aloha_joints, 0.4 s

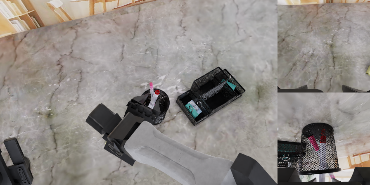R joints 36 110 77 -45 45 -102, 407 -113 119, 54 -49 -68, 71 70 7, 32. L joints 8 66 64 -43 6 6, 299 251 198, 71 0 -70, 0 -100 0, 74. Camera 147 1 742, 42 -12 -90, -27 -96 0
[0.144, 1.154, 1.115, -0.751, 0.100, 0.096, 1.00, 0.632, 1.914, 1.347, -0.781, 0.794, -1.781, 0.43]

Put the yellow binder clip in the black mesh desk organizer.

[0.144, 1.154, 1.115, -0.751, 0.100, 0.096, 1.00, 0.685, 1.836, 1.499, -1.055, 0.791, -1.699, 0.42]
